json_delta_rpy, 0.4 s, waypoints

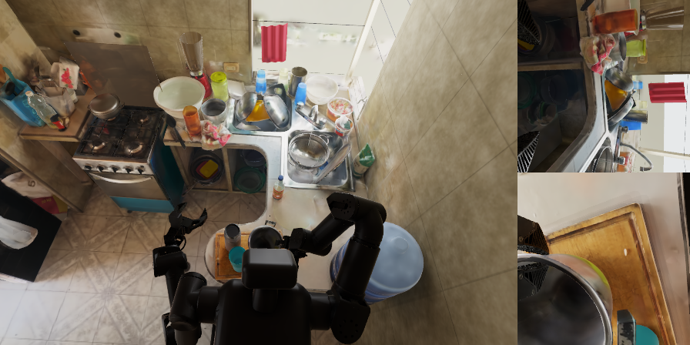R 319 -81 102, 26 27 -93, 11 94 31, 10. L 486 333 171, 93 -26 -27, -27 -96 1, 95. Camera -103 27 1383, 55 1 -84, 5 -100 2

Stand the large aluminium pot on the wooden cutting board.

{"right": {"position": {"x": -1.3, "y": 0.4, "z": -13.2}, "rotation": {"roll": 0.3, "pitch": 0.4, "yaw": -0.6}, "grip": 0.00}}
